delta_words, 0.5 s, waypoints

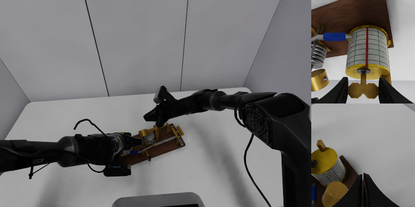R -39 509 464, -85 51 13, 24 16 96, 0. L -129 526 370, 0 76 65, -100 0 -1, 35. Camera 635, -1 69 73, 100 1 0

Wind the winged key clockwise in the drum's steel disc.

R right 0 L left 1 up 1 away 2 cw 1 close 13
